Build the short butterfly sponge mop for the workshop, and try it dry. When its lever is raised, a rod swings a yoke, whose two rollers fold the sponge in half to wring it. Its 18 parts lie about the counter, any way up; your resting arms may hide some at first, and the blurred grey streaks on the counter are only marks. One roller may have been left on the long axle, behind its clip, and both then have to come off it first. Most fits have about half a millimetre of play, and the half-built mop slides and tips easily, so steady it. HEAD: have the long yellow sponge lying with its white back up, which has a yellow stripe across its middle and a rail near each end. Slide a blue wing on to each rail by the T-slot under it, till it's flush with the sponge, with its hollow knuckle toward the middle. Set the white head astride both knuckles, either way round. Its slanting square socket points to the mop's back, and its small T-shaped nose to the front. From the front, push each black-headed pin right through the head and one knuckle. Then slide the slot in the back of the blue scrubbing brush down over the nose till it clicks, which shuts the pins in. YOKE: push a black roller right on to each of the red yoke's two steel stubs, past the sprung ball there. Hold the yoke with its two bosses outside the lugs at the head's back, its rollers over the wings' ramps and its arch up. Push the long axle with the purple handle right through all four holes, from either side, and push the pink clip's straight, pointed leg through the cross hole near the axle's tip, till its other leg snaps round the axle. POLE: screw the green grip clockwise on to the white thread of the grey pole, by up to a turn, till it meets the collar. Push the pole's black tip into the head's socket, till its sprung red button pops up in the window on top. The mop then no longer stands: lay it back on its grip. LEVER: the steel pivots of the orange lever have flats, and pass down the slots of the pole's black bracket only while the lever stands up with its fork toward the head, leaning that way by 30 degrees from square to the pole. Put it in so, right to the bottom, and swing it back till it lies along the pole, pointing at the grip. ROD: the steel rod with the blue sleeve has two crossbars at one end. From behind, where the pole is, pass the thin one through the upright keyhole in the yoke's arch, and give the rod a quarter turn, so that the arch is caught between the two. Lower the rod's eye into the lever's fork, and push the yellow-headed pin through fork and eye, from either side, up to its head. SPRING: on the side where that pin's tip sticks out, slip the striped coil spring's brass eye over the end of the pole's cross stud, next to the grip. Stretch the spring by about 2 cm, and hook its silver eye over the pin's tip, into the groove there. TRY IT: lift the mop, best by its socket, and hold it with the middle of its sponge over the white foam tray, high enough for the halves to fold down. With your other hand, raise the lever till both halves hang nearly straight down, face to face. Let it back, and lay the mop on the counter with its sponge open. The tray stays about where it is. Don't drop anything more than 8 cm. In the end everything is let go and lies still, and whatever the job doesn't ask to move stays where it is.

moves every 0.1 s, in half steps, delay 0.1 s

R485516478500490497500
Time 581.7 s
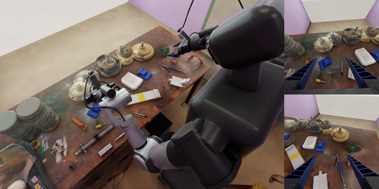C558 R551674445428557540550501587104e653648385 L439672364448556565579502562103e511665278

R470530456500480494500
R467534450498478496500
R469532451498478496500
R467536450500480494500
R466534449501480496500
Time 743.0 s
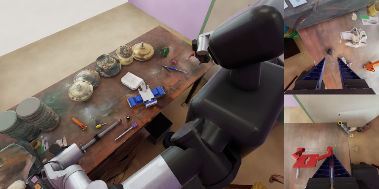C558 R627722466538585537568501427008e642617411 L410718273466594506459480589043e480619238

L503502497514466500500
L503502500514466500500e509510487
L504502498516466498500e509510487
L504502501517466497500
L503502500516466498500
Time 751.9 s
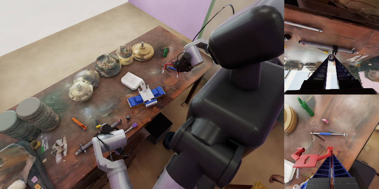C558 R570708428497589545595516475008e632621413 L447708308469590530441507420023e501642227

R451490468500488503494e474530495 L541486544503512500490
R439490457499486504494 L548484554504516498490
R461492474499490504494 L532488536503510500490
R462492476499490504494 L531488534501510499490
R451492468502486504494 L543488545503512497490
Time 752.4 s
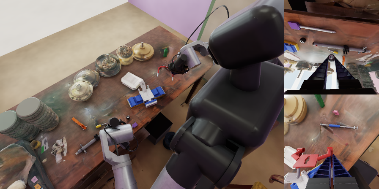C558 R558706420490589543597519484008e626626413 L457706317473590534433508426023e502645230

R436492460500484506494 L550486555504514498490e502526530
R461496474500490503494 L532490536503510500490e504522523
R462496476500490503494 L532488536503510500490
R451498468499486504494 L541488544501512499490
R438496461499484507494 L550486555503514497490
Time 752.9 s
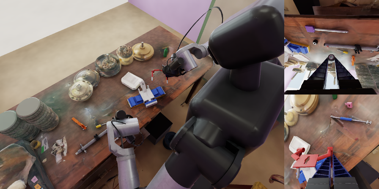C558 R546704412481589542597523495008e618630412 L467704327479590538426511433023e501649236

R461498477502490504494 L529490536503508500490
R462502476500488503494 L529490536503510500490
R451506468499484504494 L540490545501514499490
R439506460499482507494 L549486556503516497490e502526548
R462504476502490504494 L531490537503510497490e507522534
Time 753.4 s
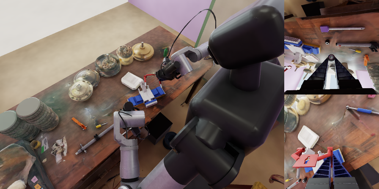C558 R532704403472588538596527508008e609633410 L478703338485590540420513442023e499652243

R464510477500488506494e484520485 L528490537504508498490
R451518470499482507494e481526482 L537490545501512499490
R446524461497480506494 L546488557501516499490
R467516477500488503494 L527492536503510500490
R489506495 L528492537503510500490
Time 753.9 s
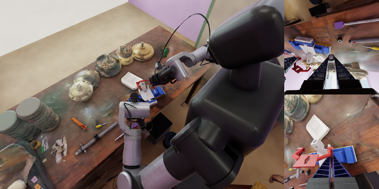C558 R520707395462587532592532522008e604638407 L488701349492590543414515451023e499656254

L536492550501514499490
L540488557503516497490e503514555
L524492536501510499490e507510537
L518492531501508499490
L515494531501510499490
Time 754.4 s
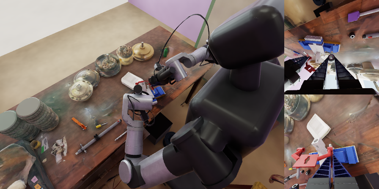C558 R520708395461586532592533523008e603638406 L496700359498590544410517461023e499659263

L518492531501510499490
L512494525501506499490
L511494521503504500490
L509496517503504500490
L508494515
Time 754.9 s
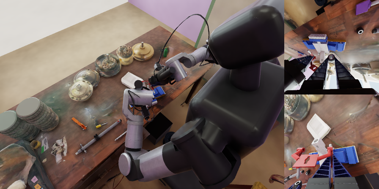C558 R519708395461586533592533523008e603638406 L500699364502589545408519467023e498658269

L506494514500504500490
L506494514
L506496514501504499490
L506496511
L502496507
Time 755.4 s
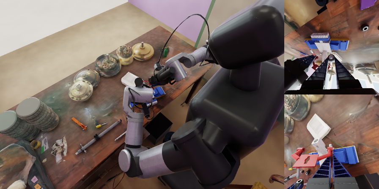C558 R519708395461586533592533523008e603638406 L501699367504589545407520470023e498658272

L499496504
L499496501
L500496503
L500496503
L500496503
L500496503
L500496503
L499496501
L499496501
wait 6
L497498503501502501490
L496498507
L496496507503502503490
L496496507
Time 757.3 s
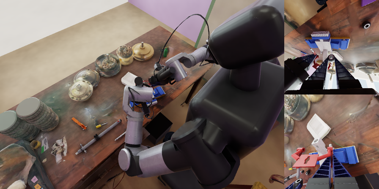C558 R519708395461586533592533523008e603638406 L501698369504589546406519471023e498658272

L499500504
hold
hold
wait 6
L499500504501504501490
L500500508
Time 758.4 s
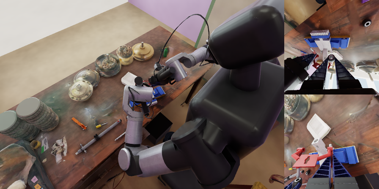C558 R519708395461586533592533523008e603638406 L501697370504588547406519473023e498658273

L499500507
L497500509
L498500511
L498500514
L499500510
